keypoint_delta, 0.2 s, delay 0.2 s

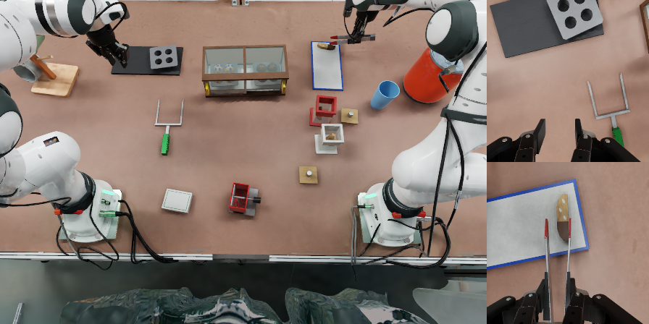R 456 942 915, -5 100 0, 24 1 97, 32. L -434 793 666, 0 100 0, 96 0 -26, 41. Camera 1034, -1 93 36, 100 1 0

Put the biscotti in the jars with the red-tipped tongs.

R502506501502500505499499497 L500500500495500501504500498
